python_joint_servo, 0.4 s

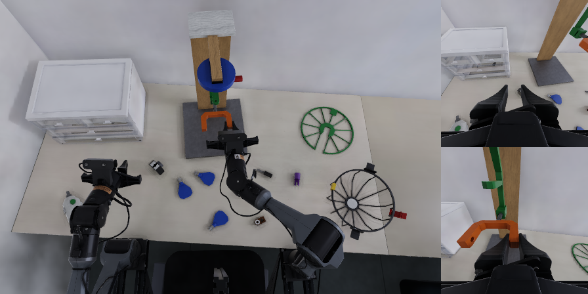R joints 45 96 -64 82 -41 -66, 399 -26 276, 95 15 -26, 15 -99 0, 16. L joints -1 42 -42 -1 42 2, 240 303 287, 80 2 -60, 2 -100 0, 25. Camera -6 -3 1088, 37 0 -93, 6 -100 2
right.servo_j([0.780, 1.671, -1.122, 1.439, -0.716, -1.152])
right.gripper.move(0.016)
left.servo_j([-0.023, 0.727, -0.736, -0.017, 0.739, 0.032])
left.gripper.move(0.025)

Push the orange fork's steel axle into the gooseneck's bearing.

right.servo_j([0.759, 1.692, -1.153, 1.442, -0.705, -1.165])
right.gripper.move(0.000)
left.gripper.move(0.024)
